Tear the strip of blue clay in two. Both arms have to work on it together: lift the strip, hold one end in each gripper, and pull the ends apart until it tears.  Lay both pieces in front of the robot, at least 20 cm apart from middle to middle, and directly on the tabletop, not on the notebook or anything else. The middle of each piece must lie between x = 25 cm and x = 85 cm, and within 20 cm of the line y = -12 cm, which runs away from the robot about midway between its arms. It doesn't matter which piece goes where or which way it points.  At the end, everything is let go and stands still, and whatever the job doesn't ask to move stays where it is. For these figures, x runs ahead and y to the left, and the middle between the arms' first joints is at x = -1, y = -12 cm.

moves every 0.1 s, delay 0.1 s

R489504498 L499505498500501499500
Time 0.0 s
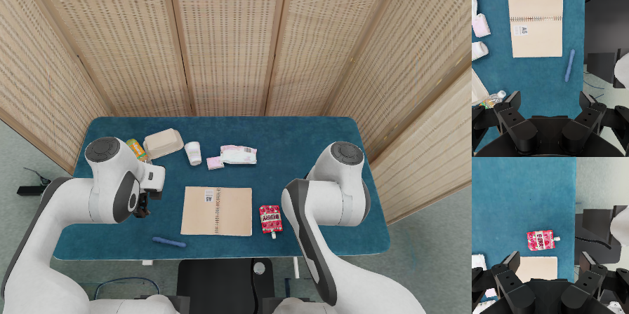C561 R560704320499600499497499400085e558619203 L435702323502600503498503400085e433620203

R479509497500501501500 L497511496500501498500
R462516494501502503494 L495519494499501496494
R455520493501502503494 L495523493499502495494
R447523492501503503491 L494527492499503495491
R443524492501503503500 L494530492499503495500
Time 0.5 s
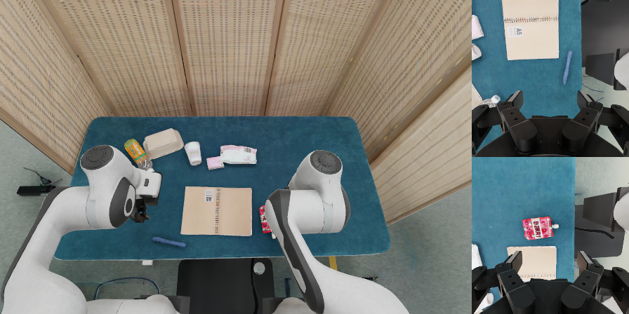C561 R545710317496600499495499400078e559620202 L433709321507600502495502400078e432620202

R442525493501503504492 L494531491499503494492
R443526493501503504500 L494530492499503494500
R443527493501503504493 L494529493499503494493
R442527493501503504500 L495530493499503494500
R443527493500503504491 L496531493499503494491
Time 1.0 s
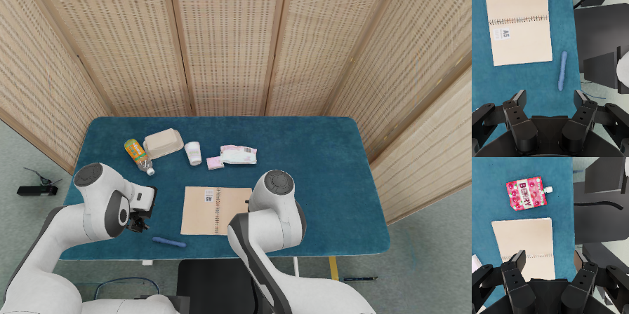C561 R515723312489599501490500400068e559618207 L430725316517599499490501400067e429619205

R442527494500503504495 L496531492499502494495
R443528494500503504492 L496530493499502494492
R442528493501503504500 L496530493499503494500
R444529493501503504492 L497531494499503495492
R444529494501503504495 L498532494499503495495
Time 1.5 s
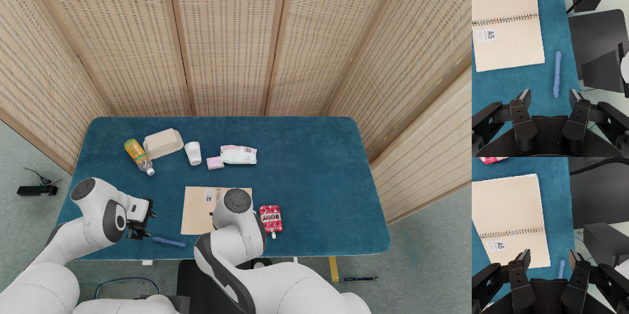C561 R486737307483598503486500401056e553613224 L428740311527596496486500401056e426616214

R444531495501503505492 L499531494499503494492
R444532495500503505495 L499531494499503494500
R450532495500503504494 L500529496499502495494
R455531497501502502500 L502528497499502495500
R466527500 L503522498500501497500
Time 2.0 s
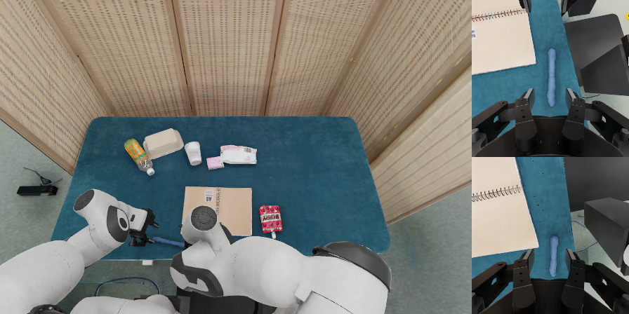C561 R459752303475597505481500402045e540615250 L428755307536593493481500402045e423613230

R473526500 L503518500
R485519502 L503512500
R490514502 L503509499
R497507501 L500505500
R499502501
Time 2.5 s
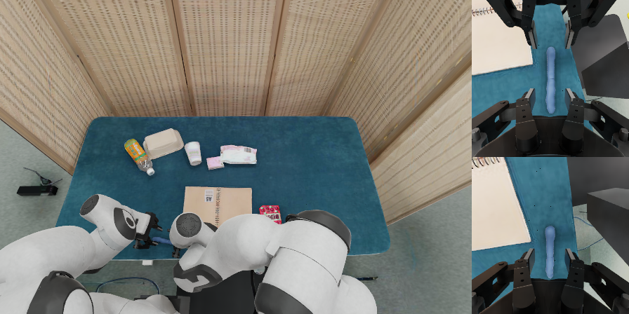C561 R449762303475597505480500402044e532621264 L429762307537593493481500402044e423612241

hold
hold
hold
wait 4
R497512500499500500492 L497511500500500500492
R494520500500500500492 L494520500500501500492
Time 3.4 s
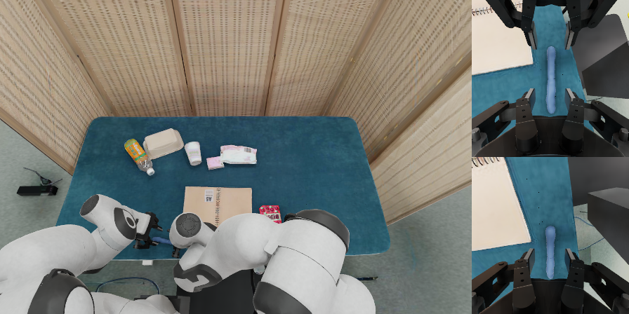C561 R449763303475597505480500402043e531621265 L429763307537593493481500402043e423612243

R492525501500501501494 L493524500500501501494
R494516502 L497514501
R498510502 L500508502
R500509502 L500509500
R499512499 L500511500
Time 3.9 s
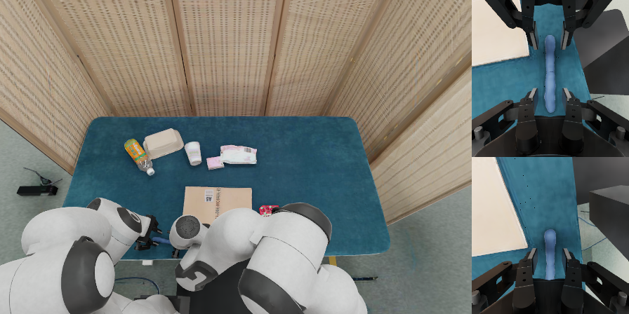C561 R448771303475597505480500402036e526626270 L427771307537593493480500402036e427614256

R499511500 L501510501
R499508501 L501507501
R499508501 L500507500
R499506500 L501504500
R499506500 L501504501
